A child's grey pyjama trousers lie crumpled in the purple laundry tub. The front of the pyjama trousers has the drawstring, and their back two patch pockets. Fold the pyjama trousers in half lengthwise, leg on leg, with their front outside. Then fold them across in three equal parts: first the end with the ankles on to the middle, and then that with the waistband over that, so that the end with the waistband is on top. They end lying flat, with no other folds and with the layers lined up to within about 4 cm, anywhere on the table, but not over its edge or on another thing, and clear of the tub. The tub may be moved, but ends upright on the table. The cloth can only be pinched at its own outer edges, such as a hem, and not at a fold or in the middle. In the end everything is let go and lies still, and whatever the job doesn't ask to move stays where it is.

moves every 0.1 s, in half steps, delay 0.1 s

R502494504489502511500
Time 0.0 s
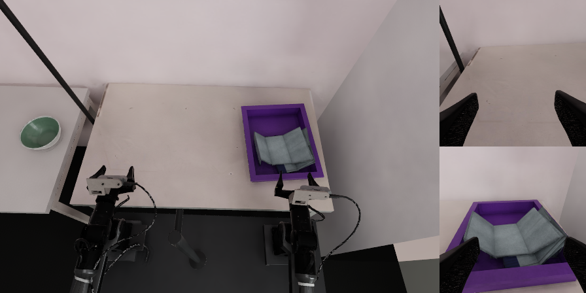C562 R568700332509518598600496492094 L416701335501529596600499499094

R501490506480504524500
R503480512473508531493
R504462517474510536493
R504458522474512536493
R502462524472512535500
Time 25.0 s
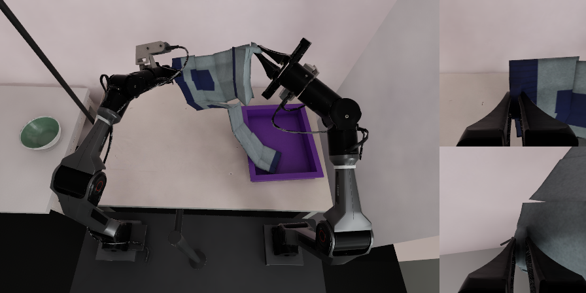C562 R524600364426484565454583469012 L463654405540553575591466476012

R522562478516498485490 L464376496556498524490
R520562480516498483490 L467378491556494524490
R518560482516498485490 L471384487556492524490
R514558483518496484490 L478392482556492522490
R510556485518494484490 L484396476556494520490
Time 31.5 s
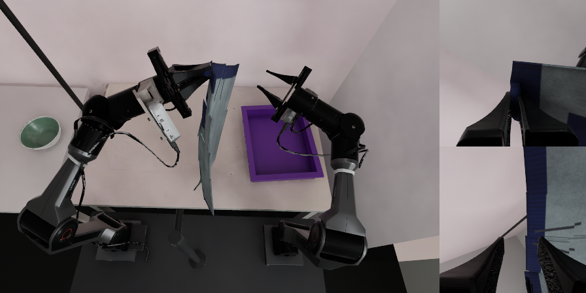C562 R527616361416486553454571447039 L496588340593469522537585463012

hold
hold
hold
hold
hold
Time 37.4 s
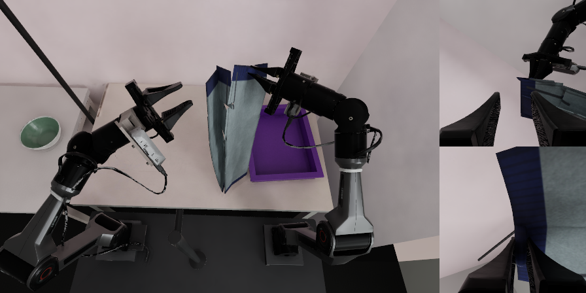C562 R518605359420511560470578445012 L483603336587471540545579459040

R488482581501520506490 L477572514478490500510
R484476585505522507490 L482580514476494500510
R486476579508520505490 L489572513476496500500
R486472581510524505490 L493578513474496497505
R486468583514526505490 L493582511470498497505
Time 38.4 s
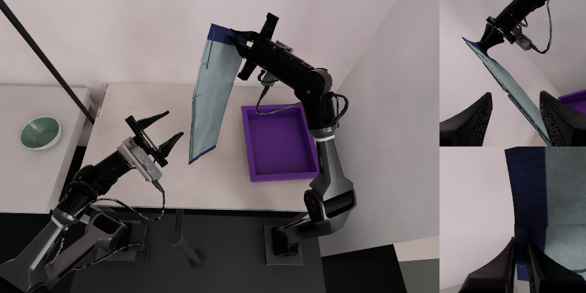C562 R507598380431506572460580455012 L473633338579484559555560442060

R511472531516516506490 L500578500472502497505
R516474520516514506490 L502570500474502497500
R516472518516512504490 L502572500472502497506
R516474518514512503490 L502576498470502495506
R517476516514512501490 L507568495474504497500
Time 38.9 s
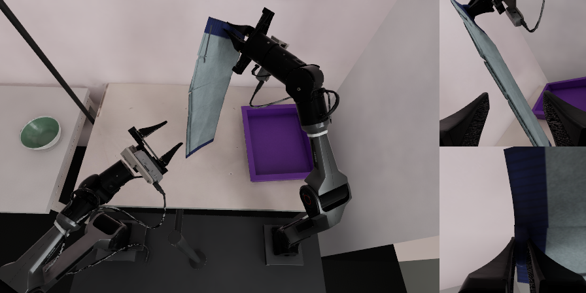C562 R505597383433503574457580458012 L470648339576495565559546434068

R517478514512510501490 L507570495474502497505
R511482509510508503490 L505574494472502497505
R506488505506504503490 L507564495476504498500
R504494504 L507566493476504498506
L509568491474504497506
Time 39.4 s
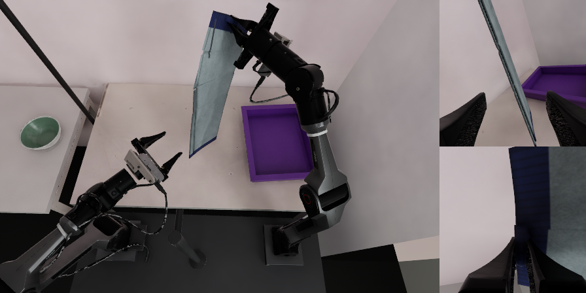C562 R507594385437498577455582465012 L467666340571510570565527429077

L511560491478504498500
L511562491476504500505
L511566491474502499505
L513556491480504500500
L513556493478504502505
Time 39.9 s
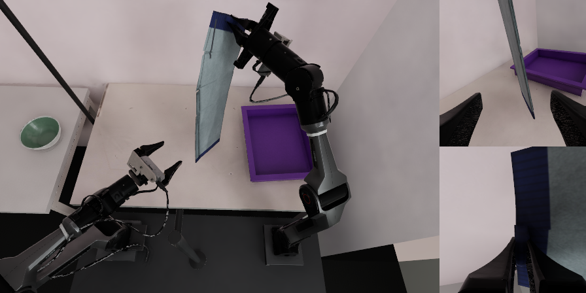C562 R507594385437498577455582465011 L464680339567523571570510430084

L515552495480504502505
L517548496482504502500
L520532496490508501500
L520524496494508501505
L523520494496510502505
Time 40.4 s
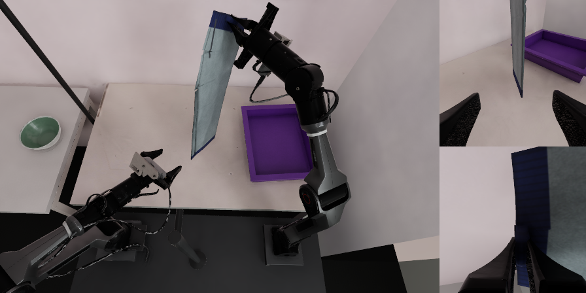C562 R507594385437498577454582465011 L462691339562537569575498434090

L521516494496508502500
L522514496498510502500
L522510496500510502500
L522508496502510500500
L522506496502510500500
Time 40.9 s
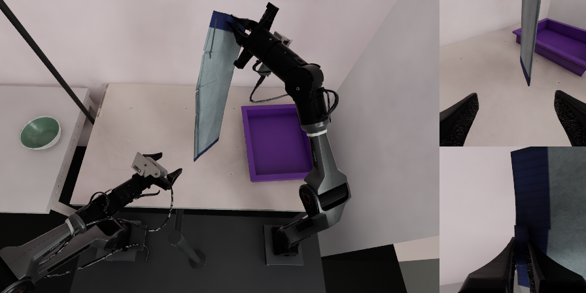C562 R507594385437498577455582465011 L461697339559544568577492437093

L522506498502512502500
L524502498504512502500
L524496498508514501500
L526490499512514501500
L526488499512516501500
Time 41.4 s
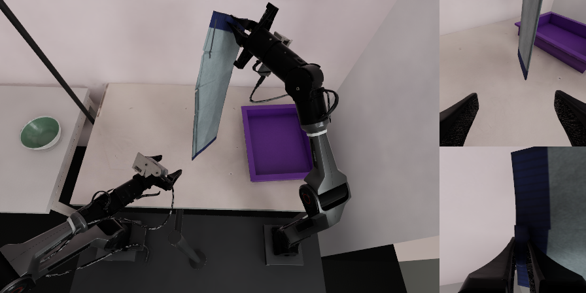C562 R507594385437498577455582465011 L460700339558548566579489439093

L526486499512516501500
L526486499512514499500
L524482498512514499500
L520480500510510497500
L514484499508508497500
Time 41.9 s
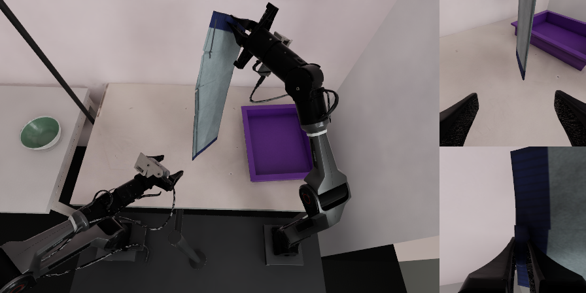C562 R507594385437498577455582465011 L462700339560547565576491436093

L510488499506504497500
L506492501
hold
hold
hold
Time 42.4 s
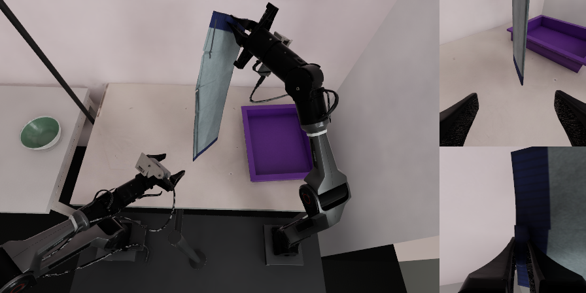C562 R507594385437498577455582465011 L463699339562544565574493434093

hold
hold
hold
hold
hold
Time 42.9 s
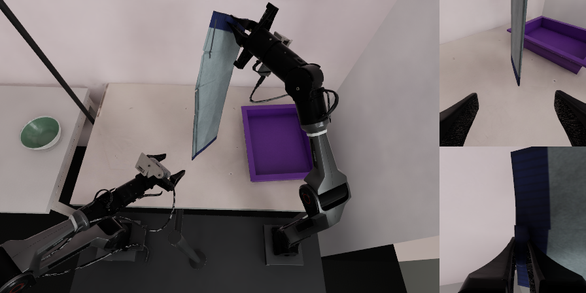C562 R507594385437498577455582465011 L464698339562544565575492434093

hold
hold
hold
hold
hold
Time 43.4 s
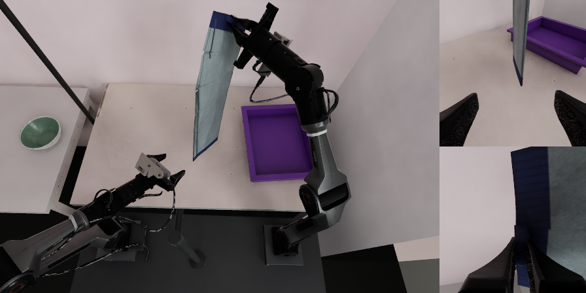C562 R507594385437498577455582465011 L464698339562544565575493434093

hold
hold
hold
hold
hold
hold
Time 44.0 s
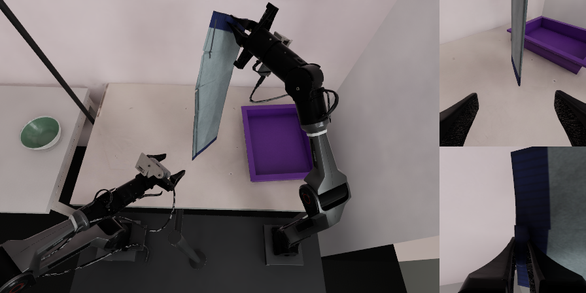C562 R507594385437498577455582465011 L464698339562544565575493434093

hold
hold
hold
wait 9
L524508517496502502500
L549514533494506501500
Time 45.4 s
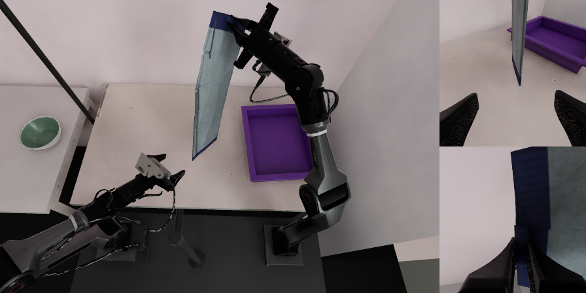C562 R507594385437498577455582465011 L464699339562545565575493434093

L555504536496506498500
L560500546503502494500
L561496552507498493500
L548490545509498493500
L540486544511494493492
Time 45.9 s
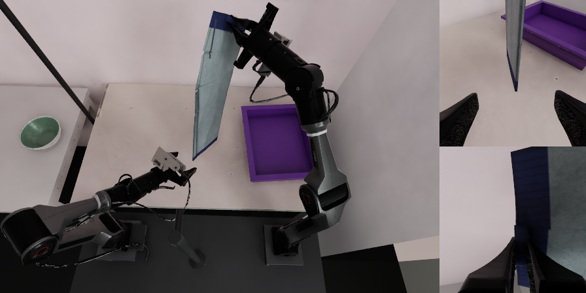C562 R507594385437498577455582465011 L474708346560552560574491434093

L536486542513492493492
L534486544515492495500
L525478535515494493500
L523474530515494493494
L521472528515494493494
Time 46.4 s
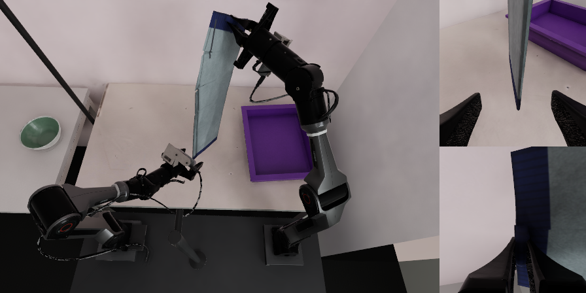C562 R507594385437498577455582465011 L479711352557552564577493437083

L522472526515494495500
L518470526515494493500
L518470524515496493500
L518470524515496493500
L520468522515496493500
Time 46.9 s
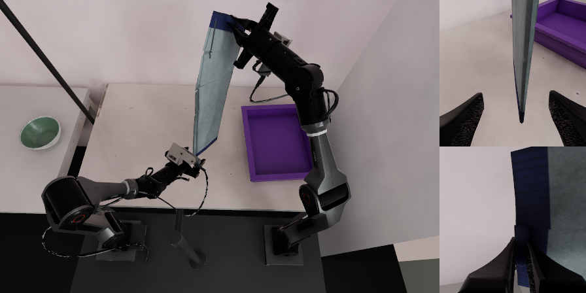C562 R507594385437498577455582465011 L480714355553551567580497440081

L516464518515498493500
L513462513513500493500
L511460511511500491500
L511460509511502491460
L511462509511502491460
